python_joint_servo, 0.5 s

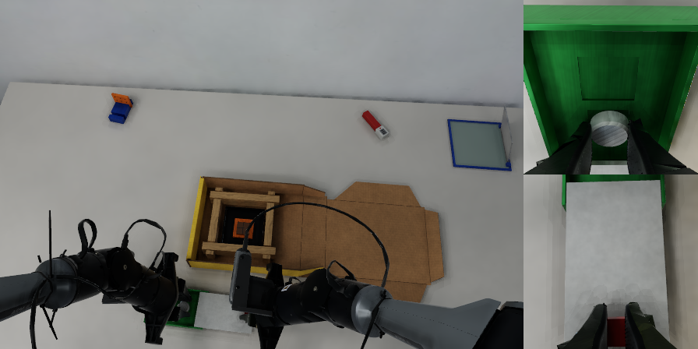R joints 53 97 -35 71 17 -101, 147 1 35, 2 51 -86, 100 -5 0, 10. L joints -33 89 -27 -44 26 -84, 154 117 22, -1 -34 -94, 100 -4 0, 20. Camera 14 -31 821, 45 3 -89, 6 -100 0
right.servo_j([0.922, 1.695, -0.619, 1.242, 0.295, -1.768])
right.gripper.move(0.010)
left.servo_j([-0.582, 1.558, -0.472, -0.765, 0.453, -1.461])
left.gripper.move(0.020)

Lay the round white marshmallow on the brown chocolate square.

right.gripper.move(0.000)
left.servo_j([-0.581, 1.400, -0.631, -0.503, 0.720, -1.760])
left.gripper.move(0.018)
